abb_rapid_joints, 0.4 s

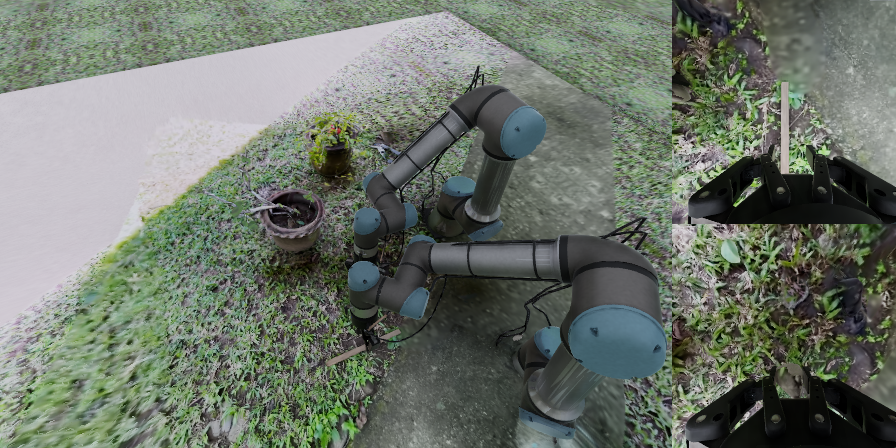R joints 99 -82 124 -131 -84 -46, 419 -73 75, -2 10 -99, -82 57 8, 44. L joints 52 -78 111 -116 -84 -50, 477 138 110, -4 16 -99, -20 97 17, 54. Camera 645 492 1130, -13 -62 -78, -98 21 0
T_ROB_R: MoveAbsJ [99.3,-82.0,123.7,-131.4,-84.1,-45.6], vmax, fine, tool0;
T_ROB_R: g_MoveTo 44.0;
T_ROB_L: MoveAbsJ [52.3,-78.3,111.4,-115.7,-84.0,-49.9], vmax, fine, tool0;
T_ROB_L: g_MoveTo 53.9;

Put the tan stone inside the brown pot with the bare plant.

T_ROB_R: MoveAbsJ [99.3,-83.6,122.4,-128.7,-84.1,-45.6], vmax, fine, tool0;
T_ROB_R: g_MoveTo 4.4;
T_ROB_L: MoveAbsJ [52.2,-80.5,109.3,-111.3,-84.0,-50.0], vmax, fine, tool0;
T_ROB_L: g_MoveTo 53.6;
